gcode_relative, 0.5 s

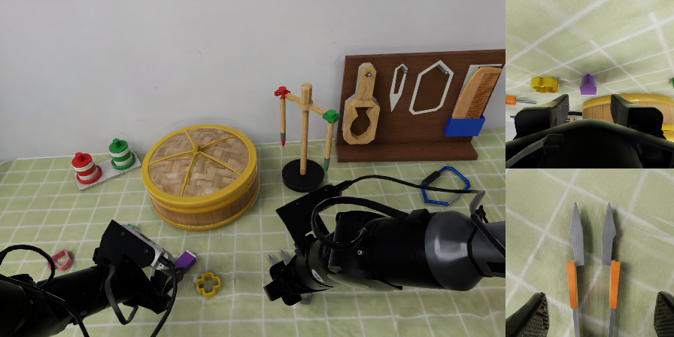R 296 -22 44, 40 20 -90, 47 -88 2, 58. L 320 189 40, 61 -47 -63, 60 80 -1, 50. Camera 18 20 539, 71 4 -70, -1 -100 -7

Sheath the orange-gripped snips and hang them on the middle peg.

T1 G91 G1 X3.3 Y3.5 Z-17.1 A0.0 B0.0 C0.0 S58.2
T2 G91 G1 X5.0 Y-4.1 Z-15.8 A-0.1 B0.1 C0.1 S50.4
